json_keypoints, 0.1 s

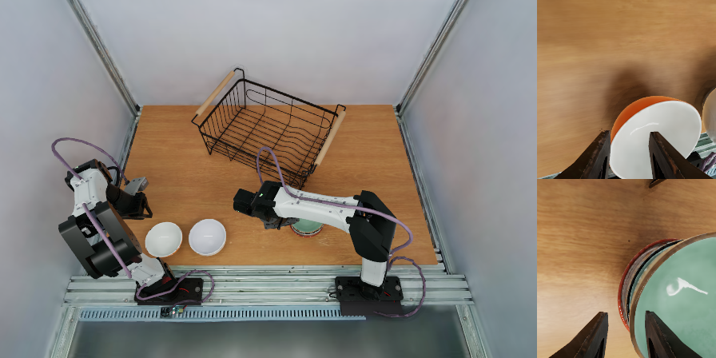R 200 -55 110, 33 -29 -90, 11 -93 34, 26. L 206 387 108, 1 -31 -95, -1 -95 31, 28. Camera -162 6 962, 50 -1 -86, -1 -100 0
{"right": {"points": [160.3, -19.9, 217.6, 197.1, -33.0, 101.8, 202.1, -76.1, 117.5]}, "left": {"points": [205.1, 423.6, 221.8, 206.0, 364.1, 114.9, 206.3, 409.4, 100.3]}}

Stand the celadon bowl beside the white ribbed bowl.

{"right": {"points": [161.2, -23.6, 206.9, 197.9, -38.4, 91.2, 203.5, -82.3, 108.3]}, "left": {"points": [205.1, 423.6, 222.1, 206.1, 364.2, 115.1, 206.4, 409.6, 100.5]}}
